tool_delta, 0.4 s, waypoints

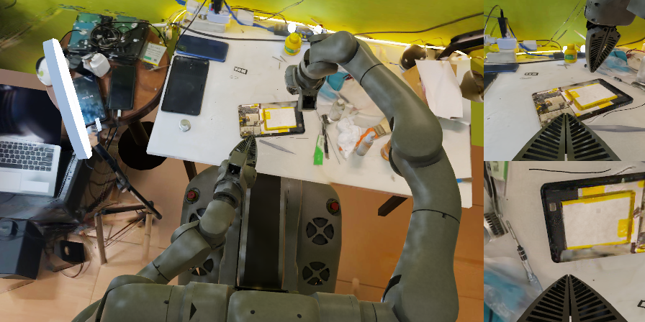R 170 1176 684, -6 95 29, -100 -6 -1, 0. L 39 1186 527, 29 38 88, 95 0 -31, 0. Camera 1215, 1 93 36, 100 -1 0

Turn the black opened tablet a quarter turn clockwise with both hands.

R501498506498500497500 L501503503500501500500
